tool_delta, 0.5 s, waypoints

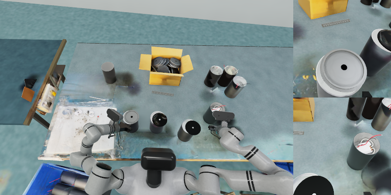R 423 931 372, 19 86 48, 98 -12 -17, 0. L -93 1016 409, 50 77 39, 76 -17 -63, 0. Camera 1189, 1 85 53, 100 -2 0

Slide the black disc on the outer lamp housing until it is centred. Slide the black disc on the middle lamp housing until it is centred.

R479470533476480515500 L561600545484485505500
